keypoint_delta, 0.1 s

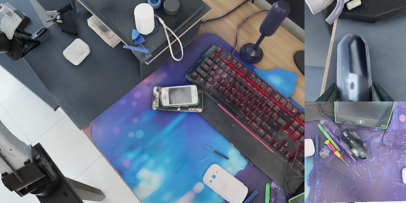R 277 434 -137, 33 90 30, 65 1 -76, 98. L -370 721 487, 52 67 53, 73 -3 -68, 31. Camera 746, 0 93 36, 100 0 0

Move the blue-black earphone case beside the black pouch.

R500500500 L498506499484496520529495479
